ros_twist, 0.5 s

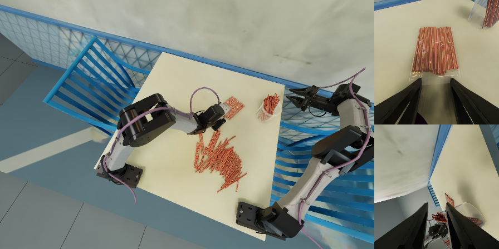R 573 -356 109, 42 83 -36, -40 -19 -90, 32. L 399 -58 14, 64 -42 -65, -54 -84 1, 50. Camera 40 12 699, 36 11 -93, 29 -96 0

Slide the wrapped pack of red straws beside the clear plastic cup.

right_twist: {linear: {x: 0.000, y: 0.000, z: 0.000}, angular: {x: 0.00, y: 0.00, z: 0.00}}
right_gripper: {position: 0.032}
left_twist: {linear: {x: 0.051, y: -0.055, z: -0.003}, angular: {x: 0.02, y: 0.02, z: -0.01}}
left_gripper: {position: 0.050}
